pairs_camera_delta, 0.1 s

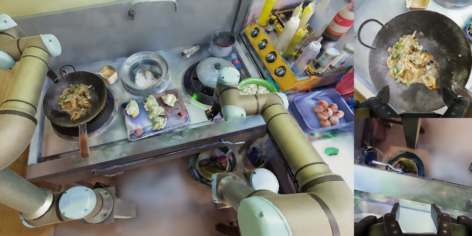R 195 -5 978, 2 47 88, -91 38 -18, 54. L -622 -195 974, 2 46 89, 83 49 -28, 87. Camera 1051, -2 -47 -88

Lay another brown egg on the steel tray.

R: position x=+78 y=-3 z=-4 rotation rx=+0.3 ry=+0.2 rz=+0.5 grip=+1 | L: position x=+0 y=+0 z=+0 rotation rx=-0.1 ry=+0.0 rz=+0.0 grip=+1
